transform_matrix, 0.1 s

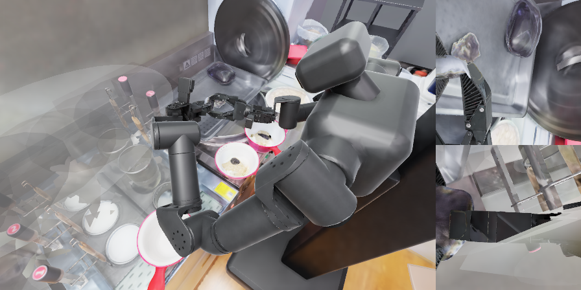R 469 -67 407, 91 42 4, 12 -35 93, 57. L 466 -39 419, 19 -89 -41, -97 -23 4, 20. Camera 35 453 951, 38 -51 -77, -80 -60 0
right matrix: -0.401 0.120 0.908 0.469 0.837 -0.353 0.417 -0.067 0.371 0.928 0.041 0.407; gripper: 0.057
left matrix: 0.126 -0.973 0.195 0.466 -0.388 -0.229 -0.893 -0.039 0.913 0.037 -0.407 0.419; gripper: 0.020

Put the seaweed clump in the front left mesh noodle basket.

right matrix: -0.401 0.121 0.908 0.469 0.838 -0.353 0.416 -0.066 0.371 0.928 0.040 0.406; gripper: 0.054
left gripper: 0.017
